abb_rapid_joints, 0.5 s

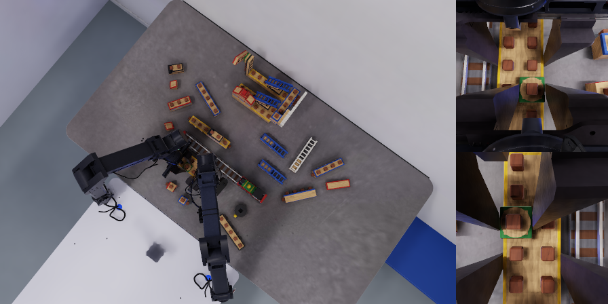R joints 43 127 95 -44 -12 136, 312 62 27, 0 34 -94, 100 -1 0, 64. L joints -23 102 62 -38 26 -113, 297 106 48, 0 -49 -87, -100 0 0, 30. Camera 296 -116 1526, 10 9 -99, 61 -79 -1
T_ROB_R: MoveAbsJ [43.4,126.6,95.4,-43.8,-12.5,136.4], vmax, fine, tool0;
T_ROB_R: g_MoveTo 63.5;
T_ROB_L: MoveAbsJ [-22.5,102.3,62.1,-37.9,26.2,-113.5], vmax, fine, tool0;
T_ROB_L: g_MoveTo 30.4;

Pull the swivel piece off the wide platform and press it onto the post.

T_ROB_R: MoveAbsJ [43.4,127.9,94.2,-46.2,-10.8,136.3], vmax, fine, tool0;
T_ROB_R: g_MoveTo 22.1;
T_ROB_L: MoveAbsJ [-22.0,99.9,63.8,-40.5,28.3,-113.4], vmax, fine, tool0;
T_ROB_L: g_MoveTo 0.0;
